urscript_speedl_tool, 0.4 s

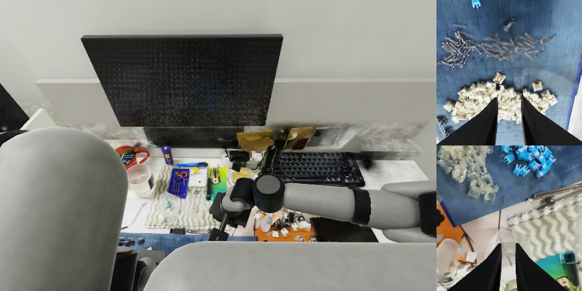R 32 621 264, 0 100 1, -92 -1 39, 13. L -160 626 107, 0 100 -3, -9 -3 -100, 22. Base. Camera 715, 0 74 68, 100 0 0

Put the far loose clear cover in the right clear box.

speedl(in_tool([-0.042, 0.001, -0.009, 0.01, 0.04, 0.27]), a=5) # right
rq_move(255) # right
speedl(in_tool([0.127, -0.034, 0.004, 0.14, -0.03, 0.00]), a=5) # left
rq_move(188) # left
set_base([0.000, 0.000, 0.000])
